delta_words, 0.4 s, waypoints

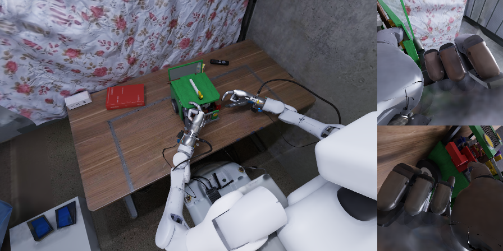R 211 869 668, -82 49 -31, 36 1 -93, 33, tips -64 -141 232, -64 -185 231, -25 -142 141, -5 -144 132, 11 -151 128. L -7 760 573, -56 -15 82, 67 -66 33, 17, tips -67 150 214, -69 180 218, -35 149 126, -22 154 116, -3 163 109. Camera 963, 0 86 51, 100 0 0

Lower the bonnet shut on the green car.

R right 0 close 1l500500500 L down 21 tipaway 4 tipleft 2 open 1
